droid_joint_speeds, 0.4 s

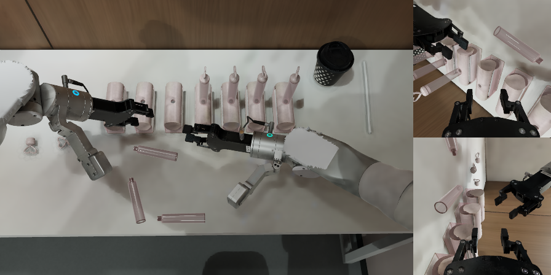R joints 78 27 -127 -63 -20 -30 -42, 514 26 94, 22 97 -13, 2 13 99, 34. L joints -76 48 83 -76 24 -49 -33, 539 139 125, 24 -64 -73, -9 73 -68, 42. Camera 146 3 872, 42 -1 -91, 1 -100 2

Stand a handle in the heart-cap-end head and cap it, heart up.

[0.21, -0.21, -0.12, 0.16, -0.48, -0.03, 0.03, 0.52, 0.04, 0.04, -0.08, 0.07, 1.00, -0.46, 0.65, 0.38]
